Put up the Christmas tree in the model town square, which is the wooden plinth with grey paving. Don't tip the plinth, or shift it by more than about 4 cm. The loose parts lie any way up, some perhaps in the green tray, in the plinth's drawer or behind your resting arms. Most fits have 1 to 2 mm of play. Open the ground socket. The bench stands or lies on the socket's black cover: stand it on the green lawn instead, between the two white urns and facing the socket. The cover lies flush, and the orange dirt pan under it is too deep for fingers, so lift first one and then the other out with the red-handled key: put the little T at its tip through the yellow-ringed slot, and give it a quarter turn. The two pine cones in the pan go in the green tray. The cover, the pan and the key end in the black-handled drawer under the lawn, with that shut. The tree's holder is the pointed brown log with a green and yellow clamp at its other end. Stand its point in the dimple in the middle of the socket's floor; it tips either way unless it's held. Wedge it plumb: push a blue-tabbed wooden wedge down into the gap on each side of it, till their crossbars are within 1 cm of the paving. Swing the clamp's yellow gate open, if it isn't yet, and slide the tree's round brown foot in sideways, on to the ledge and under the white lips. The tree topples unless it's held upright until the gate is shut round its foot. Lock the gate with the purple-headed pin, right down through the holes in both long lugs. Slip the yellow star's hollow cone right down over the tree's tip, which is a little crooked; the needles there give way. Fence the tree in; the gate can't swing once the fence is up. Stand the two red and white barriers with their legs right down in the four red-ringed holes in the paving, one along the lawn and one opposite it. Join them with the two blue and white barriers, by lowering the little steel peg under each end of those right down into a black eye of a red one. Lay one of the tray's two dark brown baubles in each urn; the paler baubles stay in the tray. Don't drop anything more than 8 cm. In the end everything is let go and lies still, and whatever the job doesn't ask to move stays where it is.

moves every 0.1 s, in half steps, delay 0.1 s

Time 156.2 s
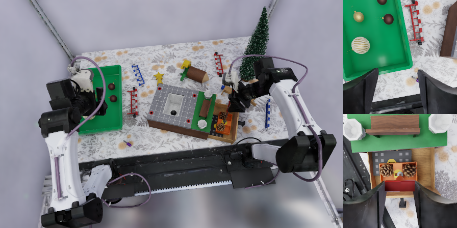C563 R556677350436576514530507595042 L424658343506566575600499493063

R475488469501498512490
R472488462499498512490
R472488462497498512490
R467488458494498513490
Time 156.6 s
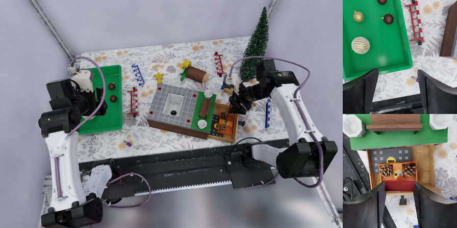C563 R557677348438577517531504595042 L424658343506566575600499493063

R463488455494496517490
R461486453494496519490
R463486459494496519490
R464486466492496519490
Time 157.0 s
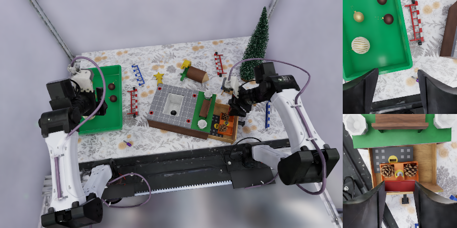C563 R556677346439577518530501595042 L424658343506566575600499493063

R465486472492496519490
R467486474492496519490
R467486474491496521490
R467486474491496521490
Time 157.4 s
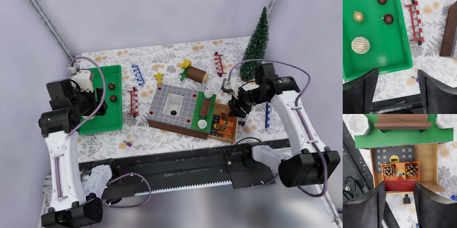C563 R556677345439577518531501595042 L424658343506566575600499493063

R469486476492496519490
R468486478492494519490
R472486483494494517490
R477486489496496516490
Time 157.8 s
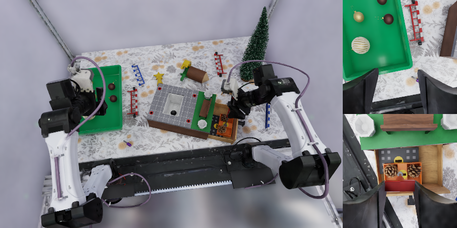C563 R554677342437576516530506595042 L424658343506566575600499493063

R482488496501496512490
R488488503503496510490
R491490505505498507490
R495494505506498503490
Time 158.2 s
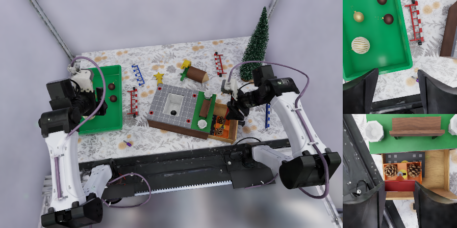C563 R553676341434573513529509595042 L424658343506566575600499493063

R497494506
R499496506
R499498506
R501498506
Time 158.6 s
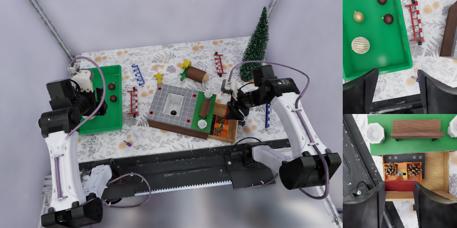C563 R552675341433573514529509595042 L424658343506566575600499493063

R501498506
R502500504
R502500504
R502500504
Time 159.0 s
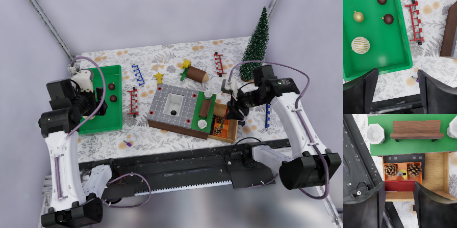C563 R552675341432572514529508595042 L424658343506566575600499493063

R502500504
R502500504
hold
hold
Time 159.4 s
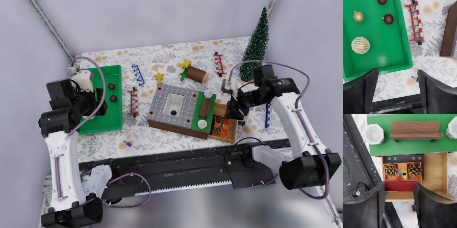C563 R552675342432572514529508595042 L424658343506566575600499493063

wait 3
R502498498498500500490
R502496496
R502490496
R502486498
R507484495
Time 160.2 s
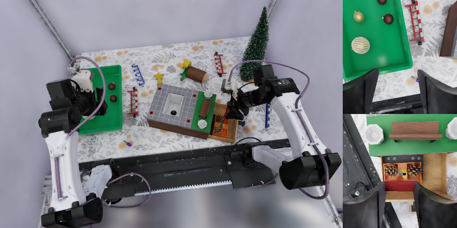C563 R552675342432572515528507596042 L424658343506566575600499493063

R511482491
R517486492
R521486494496504502490
R515488496
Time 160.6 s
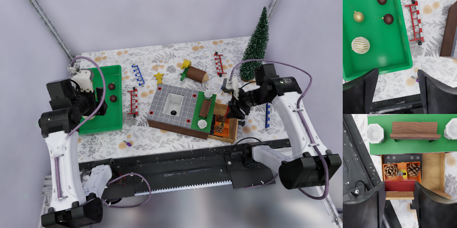C563 R554673342433573516528505596042 L424658343506566575600499493063

R507490493
R501492492494500503490
R499492492494500503490
R499492494496500504490
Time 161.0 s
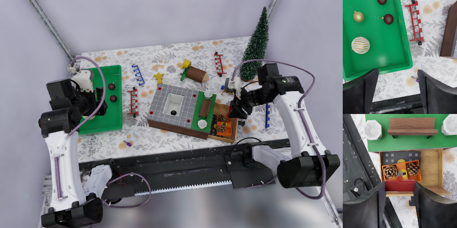C563 R555673342433573516528505596042 L424658343506566575600499493063

R499492494496502504490
R498492496496502504490
R500494496
hold
